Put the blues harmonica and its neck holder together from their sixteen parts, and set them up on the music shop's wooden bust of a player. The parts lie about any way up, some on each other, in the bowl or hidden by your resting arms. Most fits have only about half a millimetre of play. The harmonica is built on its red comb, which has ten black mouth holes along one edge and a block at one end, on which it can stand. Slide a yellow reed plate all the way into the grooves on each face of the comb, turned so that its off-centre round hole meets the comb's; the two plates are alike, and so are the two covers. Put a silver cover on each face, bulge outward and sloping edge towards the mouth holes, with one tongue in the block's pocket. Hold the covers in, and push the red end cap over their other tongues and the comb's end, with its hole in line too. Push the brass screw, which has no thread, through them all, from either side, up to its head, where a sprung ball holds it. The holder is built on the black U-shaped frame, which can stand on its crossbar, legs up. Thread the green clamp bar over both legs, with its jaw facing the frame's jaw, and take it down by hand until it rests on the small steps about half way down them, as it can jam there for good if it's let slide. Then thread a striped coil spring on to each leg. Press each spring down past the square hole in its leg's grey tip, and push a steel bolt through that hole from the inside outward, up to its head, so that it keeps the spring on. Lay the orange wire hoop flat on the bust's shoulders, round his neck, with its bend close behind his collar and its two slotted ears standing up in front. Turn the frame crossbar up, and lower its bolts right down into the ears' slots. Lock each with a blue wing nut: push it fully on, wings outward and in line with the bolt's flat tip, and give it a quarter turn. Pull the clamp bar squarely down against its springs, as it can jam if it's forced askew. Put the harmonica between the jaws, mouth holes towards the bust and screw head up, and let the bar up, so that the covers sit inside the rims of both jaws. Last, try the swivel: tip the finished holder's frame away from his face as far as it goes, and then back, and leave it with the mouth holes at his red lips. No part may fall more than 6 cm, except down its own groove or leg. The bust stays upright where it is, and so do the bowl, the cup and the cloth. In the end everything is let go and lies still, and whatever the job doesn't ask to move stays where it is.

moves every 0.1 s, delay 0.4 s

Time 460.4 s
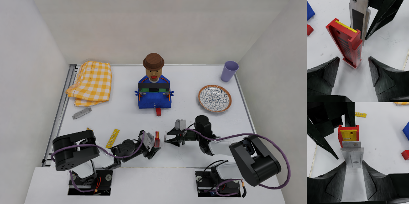C558 R511712331402518506506501600034 L501719327584525548550500413066

L491505486499530502500
L493502487499530501500
L496499491500529499500
L496497495500527498500
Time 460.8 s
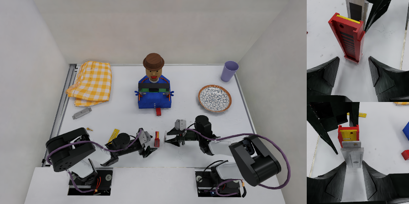C558 R511712331402518506506501600034 L498720327590527533534500406066

L497496500500522498500
L497497503499517499500
L498499499499512499500
L498502494498508500500
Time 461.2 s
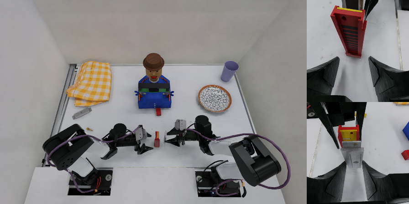C558 R511712331402518506506501600034 L495720329595528512513500401066

L497506490497506501500
L497505492497504501500
L498504493497503501500
L498504495497503501500
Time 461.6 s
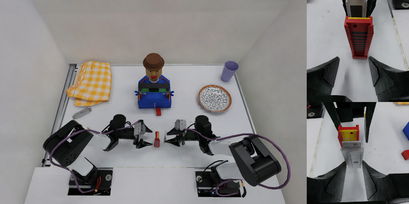C558 R511712331402518506506501600034 L495717332597525501500503400066

L498503496497502501500
L498502498
hold
hold
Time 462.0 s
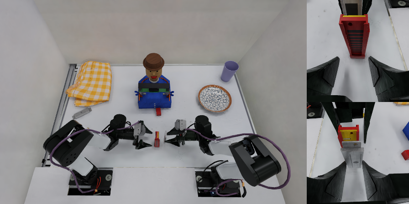C558 R511712331402518506506501600034 L495718331597526498497502400066

hold
hold
hold
hold
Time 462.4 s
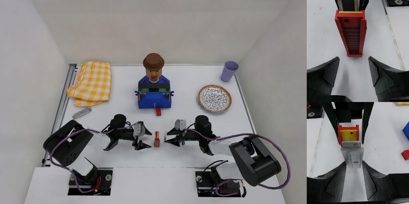C558 R511712331402518506506501600034 L494719330596527495495499400066

hold
R497497501501501501490 L504500499501501499500
R495494502502502503490 L508500497501503499500
R494494502502502504490 L510500497501503499500
R494495501503503505490 L512499498502502499500
R493496497502502504490 L512498497502502498500
R493497494502502504490 L512499498
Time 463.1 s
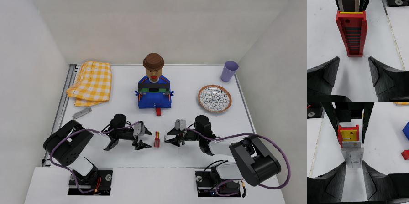C558 R511712331402518506507501600034 L494719330596527495495499400066

R495499492501502504490 L512499501
R496501492500502504490 L512498502
R497505490499501503490 L513497503
R497506488498501502490 L512498503501497499500
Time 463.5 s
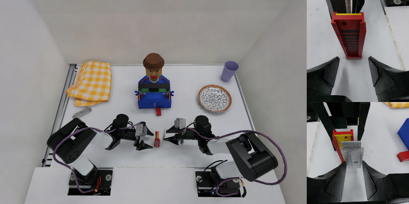C558 R509711333402515510510499600034 L496720329596527492492499400066

R498505489 L512499503501497499500
R500503490 L512500503501497499500
R501501492 L509499503501497499500
R501501492 L507497503501497499500
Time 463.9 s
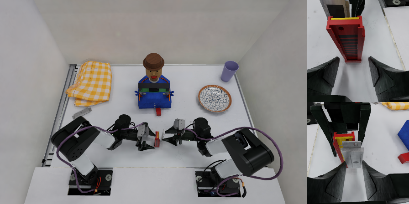C558 R508711332401513511511500599034 L499721329596526491491500400066

R501502491 L505496504501497499500
R501502491 L504496503501497499500
R501502492 L504496503
R500499496 L504496502
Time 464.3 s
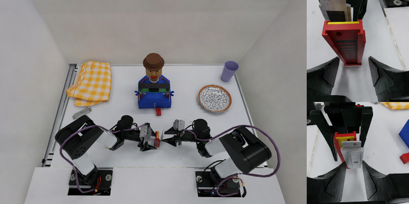C558 R507712332401512511511500599034 L501722328596526491491500400066

R500498499 L503497502
R500498500 L502498502
L501498502
hold
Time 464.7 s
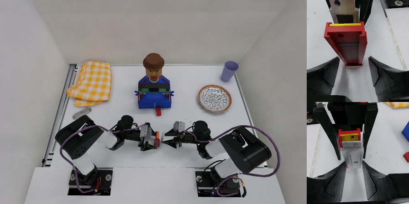C558 R507713330401513511511502599034 L502721329596526492492500400066

hold
hold
hold
hold
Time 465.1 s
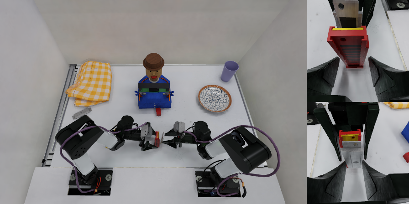C558 R507713330401512511511501599034 L502721329596526494494501400066

hold
hold
L500500498500501500464
L500500498500501500464
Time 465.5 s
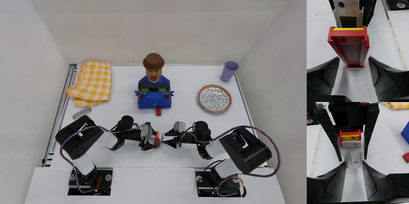C558 R507712330401512511511501599034 L502721329596526494494500400066

L499500498500501500474
L499500498500500500491
L499500498500500500491
L499500498500500500491
hold
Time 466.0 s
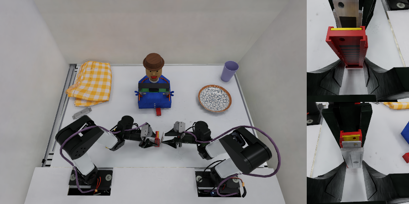C558 R507712330401512511511501599034 L503721329596526494494500400040

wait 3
R498500501
R496500501
R494500502
R492500502
R492500504
R492500505
R492499506
R492496507
R493495506
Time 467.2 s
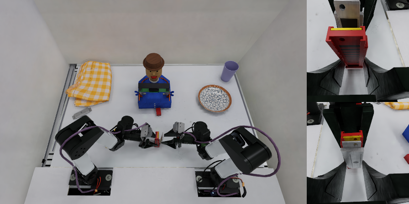C558 R506712329401512510511501599034 L502721329596526494493500400040

R493494506
R494494505
R494494504
R494493503502500502490
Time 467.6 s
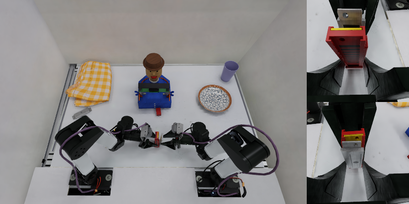C558 R506714328401514510511502599034 L502721329596526494493501400040

R494494502502500502490
R494493502503500502490
R494493502503500502490
R500500500500500500490
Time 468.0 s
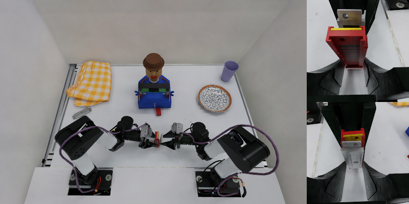C558 R505714328402514511511503599034 L502721329596526494494501400040

hold
hold
hold
R502500499500499499490
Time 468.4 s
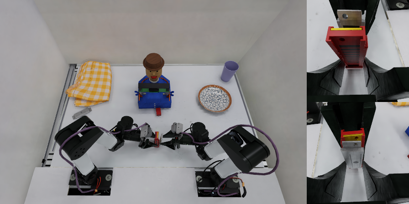C558 R505714328402514511512503599034 L502721329596526494494500400040

R504500498500497498490
R504498500501497498490
R502496502501497499490
R500495504
R498493507502498501490
R497490508503498501490
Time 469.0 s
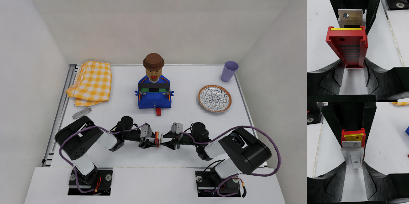C558 R506714328402515511511503599034 L502721329596526494494500400040

R495487509504498502490
R493486509505497503490
R491488508504497503490
R491490506504497502490
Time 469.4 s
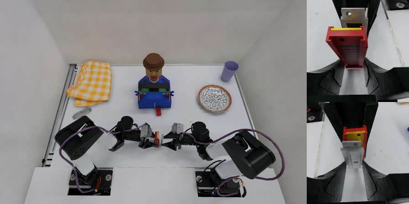C558 R507714327402516510511504599034 L502721329596526494494500400040

R491492505503497502490
R492494505503498501490
R492494505502498501490
R492494505502498501490
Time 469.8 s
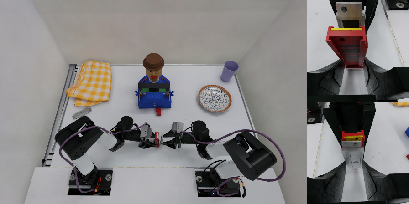C558 R506713328402516510510502599034 L502721329596526494494500400040

R493494506502498501490
R494495505
R494496505
R495497503
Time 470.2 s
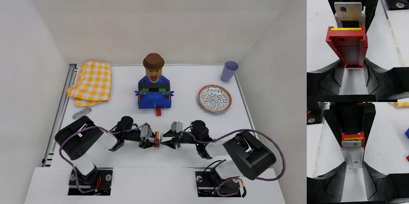C558 R505712328402515509510502600034 L502721329596526494494500400040

R497499501
hold
hold
hold
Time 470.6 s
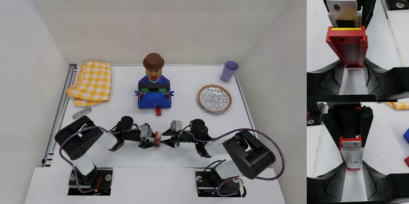C558 R504711330401514509509501600034 L502721329596526494494500400040

hold
hold
R499499499
R498499498
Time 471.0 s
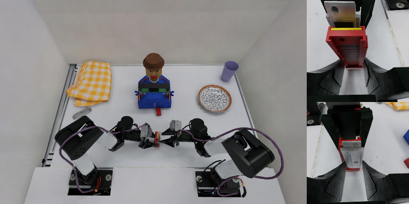C558 R504711330401515508508500600034 L502721329596526494494500400040

R498499498
R498499497
R497499497
R497499496
R497499495
R497499495
R498499495
R498499495
R498499495
R498499495
R498499495
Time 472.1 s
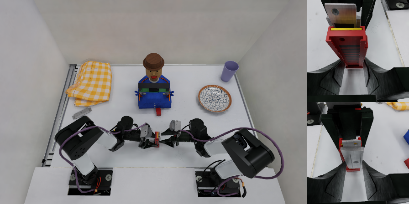C558 R504711330401515508509500600034 L502721329596526494494500400040

R498499495
R498499495
R499499495
R499499495
R499499494
R499499493
R499499492
R500499491
R500498491
R500498491
R500498491
R500499491
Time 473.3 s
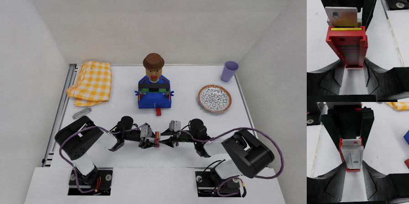C558 R503711330402515509509500600034 L502721329596526494494500400040

R500499491
R500499491
R500498491
R500498491
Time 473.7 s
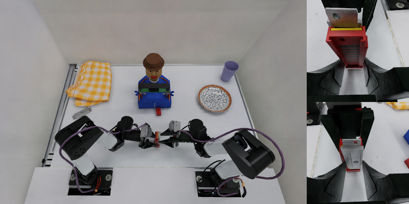C558 R503711330402515509509500600034 L502721329596526494494500400040

R500499491
R500499491
R501500494
R502501496
R502501497
R503501497
R503500497500497502490
R503499498500497502490
R503499499500496502490
R503498501501497502490
R503499501
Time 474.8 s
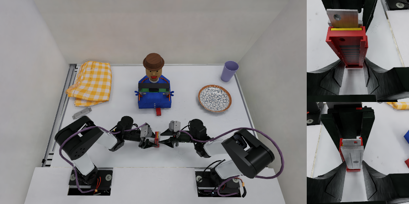C558 R503712329402515509509500600034 L502721329596526494494500400040

R502498501 L500500502
R502498501
R502498502
R503498502
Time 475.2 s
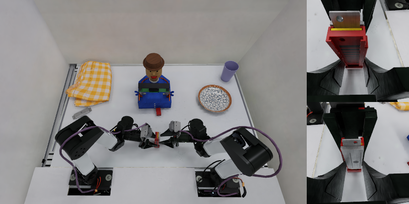C558 R503712329401515505506501600034 L502721328596526493493500400040

R502498501
R501499501
hold
hold
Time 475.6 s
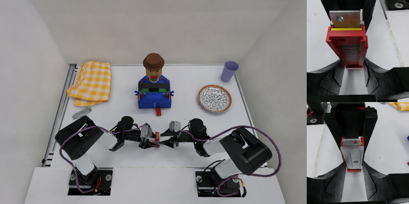C558 R503712329401514505505501600034 L502721328596526493493500400040

hold
hold
hold
R499501501
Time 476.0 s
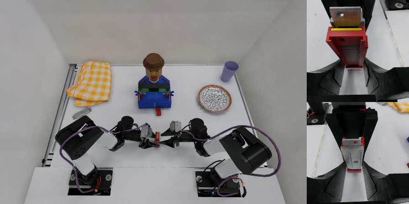C558 R503711329401513504504500600034 L502721328596526493493500400040

R499502501
R499503501
R499504501
R499504502
R499504501501502500490
R500504501
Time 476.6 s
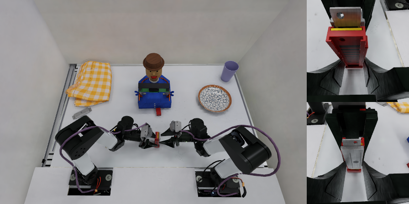C558 R503712329401513504504500600034 L502721328596526493493500400040

R500504501
R500505500
R501507500
R500500500500500500490
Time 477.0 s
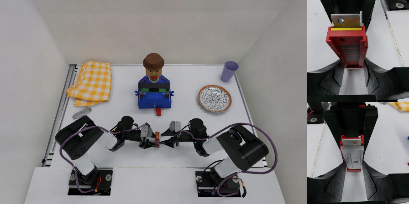C558 R503713329401513504504500600034 L502721329596526494493500400040

R500500500 L501500498
L501500497
L501500497
R500501499 L501500497
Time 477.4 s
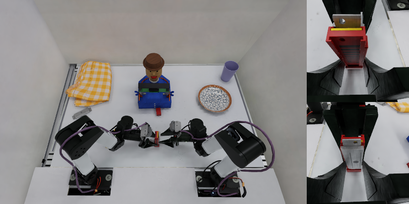C558 R503713330401512504504499600034 L502721329596526495495500400040

L501500498
R500502498 L501500498
R500503498 L501500498
R500504498 L500500498
R500505497 L500500498
R501507497 L500500498
R501508497 L500500498
R500508497 L500500498
R500506497
R501504497
R501503497
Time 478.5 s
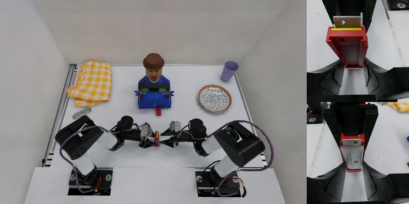C558 R503714330401513504504500600034 L502721329596526495495500400040

R501502497
R501502496
R501502496
R501502497
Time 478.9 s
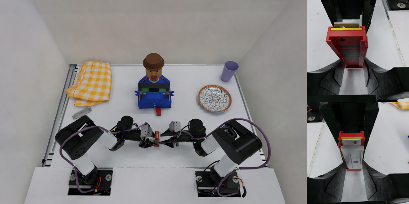C558 R503715330401513504504500600034 L502721329596526495494500400040

R500502497
R500502497
R500502498
R500502498
R500502498
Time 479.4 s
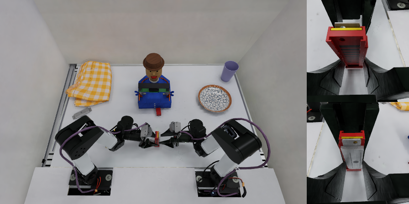C558 R503715330401513504504499600034 L502721329596526495494501400040

R500502498
R500502499
R500502499
R500502499
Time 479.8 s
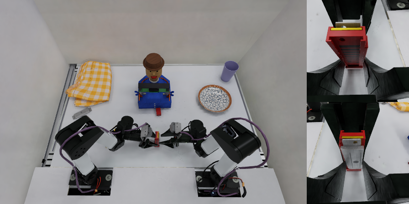C558 R503715330401512504504498600034 L502721329596526494494501400040

R500502499
R500502499
hold
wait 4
R501500500499500500528
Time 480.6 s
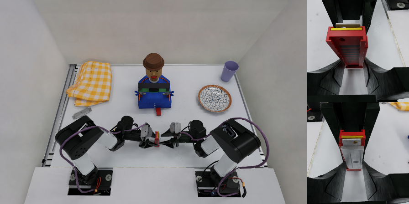C558 R503715329401512504504499600034 L502721329596526494494501400040

R502500501499501500528
R502500501500501500527
R502500502
R502500502
R502500502
R503500503
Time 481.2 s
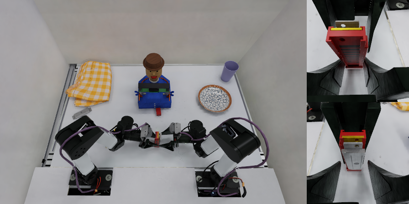C558 R503715329401512504504499600059 L502721329596526494493501400040

R502500503
R502499504
R502499503
R501499503
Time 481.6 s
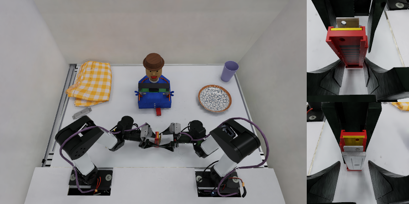C558 R503716329401513504503499600060 L502721329596526493493501400040

R501499502
R500498503
R500498503
R500498503
R500498502
R500498502
R500498501
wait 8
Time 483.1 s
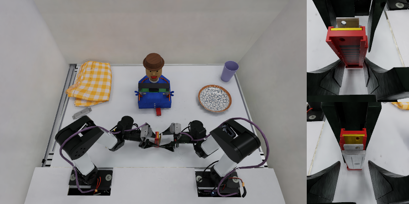C558 R503716329401513504504499600060 L502721329596526493493501400040

L500500500500500500529
L500500500500500500529
L500500500500500500524
hold
hold
